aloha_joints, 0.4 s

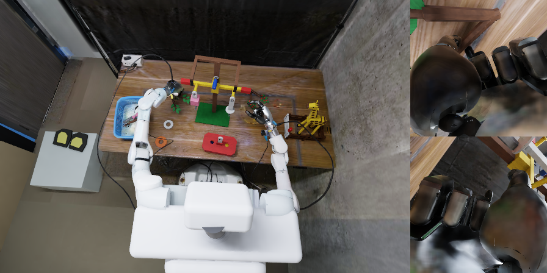R joints -60 -25 -2 -79 22 37 20, 547 -179 206, 22 97 10, -97 22 1, 42, tips -30 -135 240, -28 -187 242, -7 -144 142, 13 -145 137, 32 -150 128. L joints 23 28 14 -65 73 -37 -29, 691 245 65, 10 3 -99, 96 -26 9, 11, tips -29 158 228, -31 178 229, -12 152 144, 5 158 133, 24 163 123. Camera -47 28 1254, 36 2 -93, 6 -100 0
[0.399, 0.484, 0.241, -1.138, 1.267, -0.649, -0.502, 0.12, -0.029, 0.158, 0.228, -0.031, 0.178, 0.229, -0.012, 0.152, 0.144, 0.005, 0.158, 0.133, 0.024, 0.163, 0.123, -1.051, -0.438, -0.039, -1.381, 0.381, 0.639, 0.342, 0.44, -0.030, -0.135, 0.240, -0.028, -0.187, 0.242, -0.007, -0.144, 0.142, 0.013, -0.145, 0.137, 0.032, -0.150, 0.128]

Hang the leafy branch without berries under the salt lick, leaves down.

[0.735, 0.595, 0.191, -1.598, 1.401, -0.575, -0.319, 0.00, -0.029, 0.158, 0.228, -0.031, 0.178, 0.229, -0.012, 0.152, 0.144, 0.005, 0.158, 0.133, 0.024, 0.163, 0.123, -1.051, -0.438, -0.039, -1.381, 0.381, 0.639, 0.342, 0.47, -0.030, -0.135, 0.240, -0.028, -0.187, 0.242, -0.007, -0.144, 0.142, 0.013, -0.145, 0.137, 0.032, -0.150, 0.128]
